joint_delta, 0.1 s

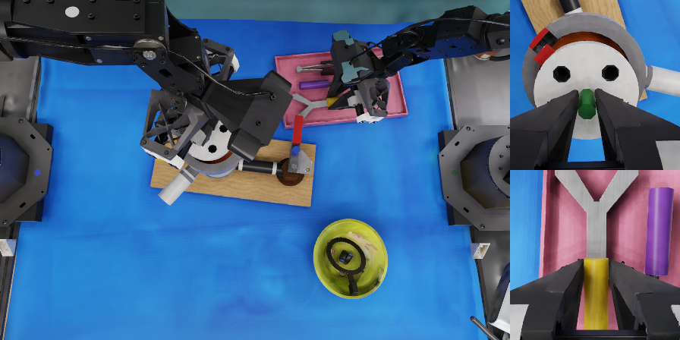R joints -42 7 49 60 29 -103, 155 -171 20, -10 48 -87, 98 18 -1, 16. L joints 6 5 1 -6 76 33, 24 59 213, -8 -13 -99, -90 45 1, 11. Camera -129 7 668, 21 -3 -98, 1 -100 3

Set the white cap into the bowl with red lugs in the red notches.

R500500500500500500484 L502506497496501498489
